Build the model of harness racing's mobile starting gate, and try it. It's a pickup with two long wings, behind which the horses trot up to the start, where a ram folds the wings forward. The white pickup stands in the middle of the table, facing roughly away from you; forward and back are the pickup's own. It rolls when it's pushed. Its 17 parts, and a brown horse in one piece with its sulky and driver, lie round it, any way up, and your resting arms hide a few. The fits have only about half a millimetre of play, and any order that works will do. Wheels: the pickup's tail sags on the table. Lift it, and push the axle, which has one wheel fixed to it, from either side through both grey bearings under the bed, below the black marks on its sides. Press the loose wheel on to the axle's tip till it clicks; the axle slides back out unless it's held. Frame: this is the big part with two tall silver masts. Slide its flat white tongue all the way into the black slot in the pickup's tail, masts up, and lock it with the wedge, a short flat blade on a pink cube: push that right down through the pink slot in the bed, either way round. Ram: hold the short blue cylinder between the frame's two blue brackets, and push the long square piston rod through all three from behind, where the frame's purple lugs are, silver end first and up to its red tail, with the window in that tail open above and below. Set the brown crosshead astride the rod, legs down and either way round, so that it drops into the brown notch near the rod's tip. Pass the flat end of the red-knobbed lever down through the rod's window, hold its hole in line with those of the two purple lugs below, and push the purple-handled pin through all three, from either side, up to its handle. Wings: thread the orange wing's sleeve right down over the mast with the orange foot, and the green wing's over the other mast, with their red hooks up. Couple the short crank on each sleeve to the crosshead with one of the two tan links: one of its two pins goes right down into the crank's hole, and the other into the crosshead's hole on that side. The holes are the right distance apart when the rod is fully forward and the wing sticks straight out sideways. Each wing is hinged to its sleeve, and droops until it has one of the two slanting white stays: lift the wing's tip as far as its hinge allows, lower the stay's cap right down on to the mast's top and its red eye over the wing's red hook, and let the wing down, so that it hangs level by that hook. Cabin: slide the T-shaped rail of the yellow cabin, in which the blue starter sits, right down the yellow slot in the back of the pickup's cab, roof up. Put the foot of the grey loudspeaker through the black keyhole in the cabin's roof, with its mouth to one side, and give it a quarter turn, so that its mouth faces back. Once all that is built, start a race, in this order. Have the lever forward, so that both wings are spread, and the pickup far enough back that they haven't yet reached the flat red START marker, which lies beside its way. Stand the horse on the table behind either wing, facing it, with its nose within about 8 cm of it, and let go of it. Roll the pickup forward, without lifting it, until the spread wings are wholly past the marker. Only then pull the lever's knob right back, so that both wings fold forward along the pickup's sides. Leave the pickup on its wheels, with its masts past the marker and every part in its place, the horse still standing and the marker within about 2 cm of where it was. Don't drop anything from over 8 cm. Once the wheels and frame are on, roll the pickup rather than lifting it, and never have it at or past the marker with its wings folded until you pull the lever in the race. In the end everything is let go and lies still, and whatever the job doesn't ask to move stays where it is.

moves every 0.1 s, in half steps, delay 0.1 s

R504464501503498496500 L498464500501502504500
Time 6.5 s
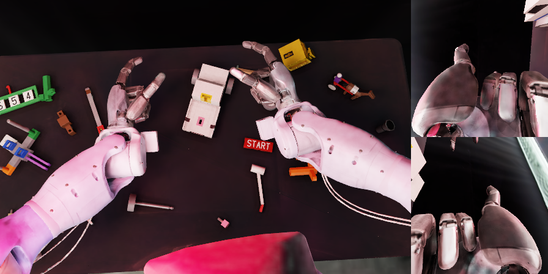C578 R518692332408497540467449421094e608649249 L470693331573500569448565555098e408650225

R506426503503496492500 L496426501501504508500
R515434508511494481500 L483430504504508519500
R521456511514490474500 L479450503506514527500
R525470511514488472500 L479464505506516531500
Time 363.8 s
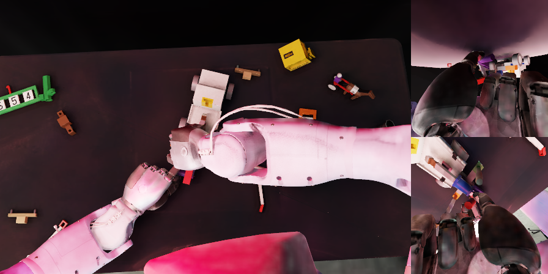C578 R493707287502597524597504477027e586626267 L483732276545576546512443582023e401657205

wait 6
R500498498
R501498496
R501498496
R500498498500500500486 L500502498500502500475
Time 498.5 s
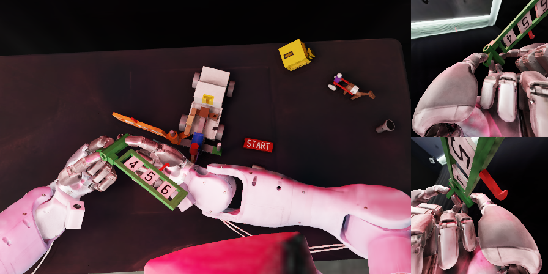C578 R460673284432429519569430484018e580672246 L448669281563423511559556558009e392639203

R500500500500500500485
R500500500500500500485
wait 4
L500500500500500498514
L500500500500500498514
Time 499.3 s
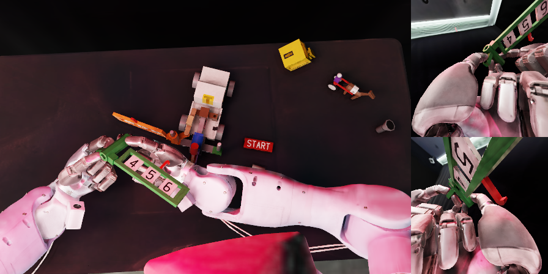C578 R460673284432429519569430484018e580672246 L448669281563423511559556558009e392639203

L500498500500500500510
hold
hold
hold
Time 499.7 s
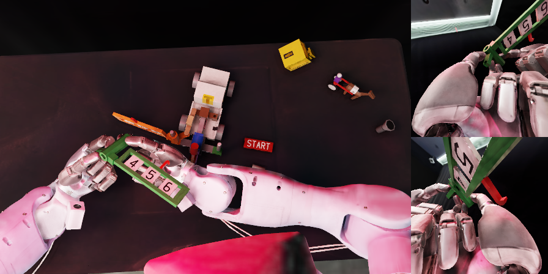C578 R460673284432429519569430484018e580672246 L448669281563423511559556558018e392640203

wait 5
L494510499
L486518498
L482520496
L480518495e504522486
L478514497e502522482
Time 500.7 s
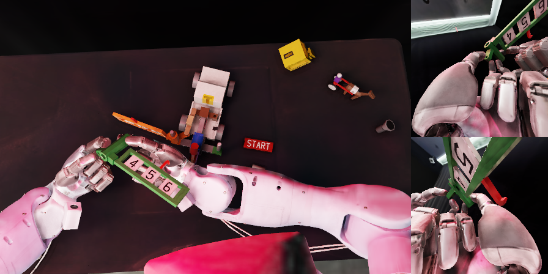C578 R460673284432429519569430484018e580672246 L445672281563423511559556559018e393641203

L476514495
R510496499511498493490 L476508495
R520490501524496489490 L474502497
R524490503528496488490 L472502496
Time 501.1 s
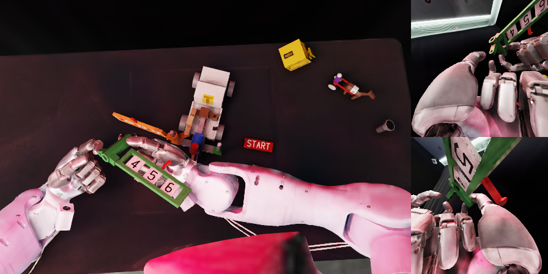C578 R462672284430430514568429481018e582671247 L440674280563423511559556558018e393644200

R524488501528494488490 L472504496e500514482
R524488501528494488490 L474506497e503518480
R524488501528494488490 L474510497
R524488501526494487490 L486506498
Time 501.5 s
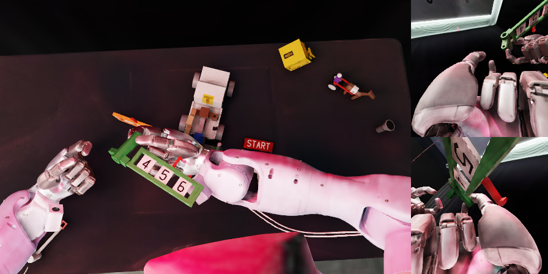C578 R467670284424436496562428468018e588665250 L434675279563423511559556559018e393645198

R524488501526496487490
R524490501528496488490
R526492503530494486490 Le502512488
R526496501530494486490 Le504514484
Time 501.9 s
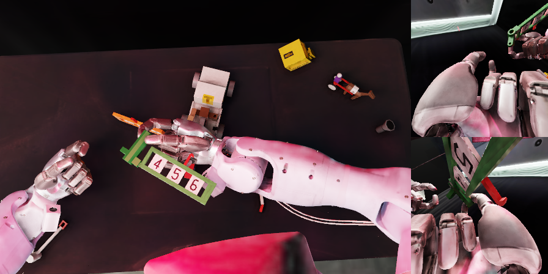C578 R472668284418446481557431456018e594659252 L433676279563423511559556559018e393646198

R526498501530494486490
R526500501530494486490
R528500504532494486490
R528500502532494486490
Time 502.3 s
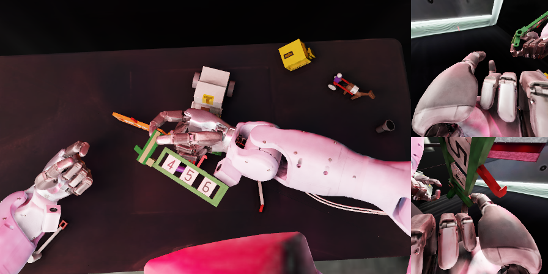C578 R478668285415461466552437443018e599652254 L433676279563423511559556558018e394647196

R528500504530494486490
R526500501530494486490
R526500501530494486490 Le504510488
R528500502530494486490 Le504512486
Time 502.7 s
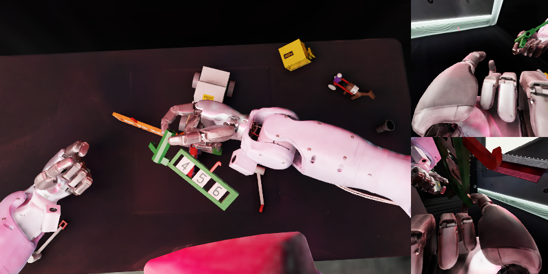C578 R484668286413479454549446431018e603647254 L433676279563423511559556559018e394647196

R528502504532494486490
R526502503532494486490
R526500501530494486490
R528500502530494486490
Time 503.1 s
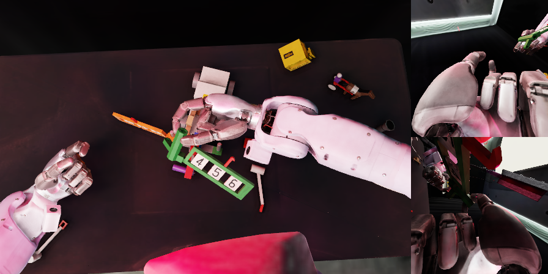C578 R490668286415500448548459422018e607641253 L433676279563423511559556558018e394648195

R528500502530494486490
R526502501530494488490
R526504501530496488490
R526510501528496488490
